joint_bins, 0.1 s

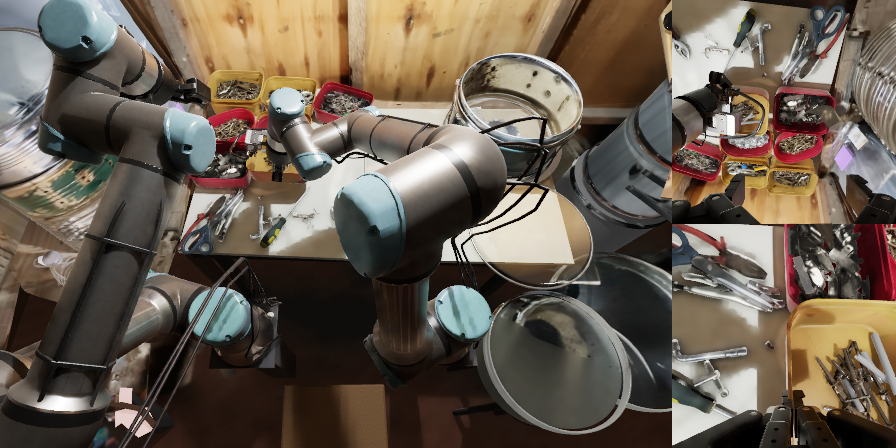R joints 118 -74 111 -138 -81 123, 430 175 109, 10 22 -97, 99 -9 9, 4. L joints 73 -125 111 -103 -82 -16, 378 315 429, 47 1 -88, -3 100 0, 88. Camera -181 -5 982, 46 2 -89, -1 -100 -2

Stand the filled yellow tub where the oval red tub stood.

128 130 129 125 128 128 0 128 128 128 128 128 128 255
